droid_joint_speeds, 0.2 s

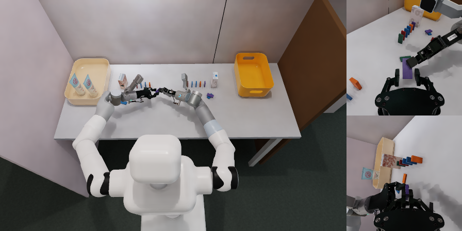R joints 42 15 -38 -65 105 38 -13, 622 14 96, 54 76 -35, 8 -47 -88, 6. L joints -59 32 69 -54 -58 10 -45, 618 49 90, 38 -87 -32, -89 -44 14, 32. Camera -193 -46 1184, 50 -1 -87, -3 -100 -1

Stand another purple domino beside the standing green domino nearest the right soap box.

[0.09, 0.07, 0.01, 0.15, -0.02, 0.10, 0.13, 1.00, 0.07, 0.19, -0.02, -0.16, -0.04, -0.02, -0.03, 0.50]
